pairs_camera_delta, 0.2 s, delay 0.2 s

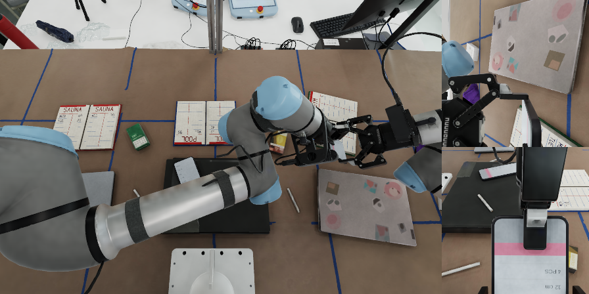R 355 3 570, -70 24 67, -1 -94 33, 87. L 312 -15 532, 70 25 67, -71 25 66, 10. Camera 691, 1 -35 -94

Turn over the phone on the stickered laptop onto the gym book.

R: rotation rx=+0.0 ry=-0.1 rz=+0.0 grip=-50 | L: position x=+0 y=+0 z=+0 grip=-5
